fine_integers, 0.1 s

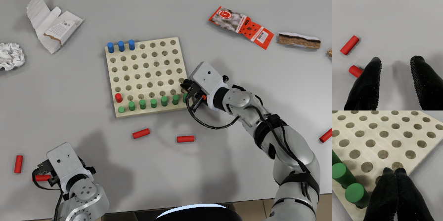R 401 -61 23, 59 63 -50, 74 -68 1, 0. L 248 233 51, 69 45 -57, 46 -88 -14, 30. Camera 7 31 963, 34 -4 -94, -11 -99 0
40114,-6099,2319,-22158,-9823,-12890,0,24756,23294,5140,-24635,-5082,-12259,3015

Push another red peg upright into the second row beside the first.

39733,-6124,1749,-22371,-9863,-12504,0,23569,24123,5184,-23691,-7913,-11671,3026
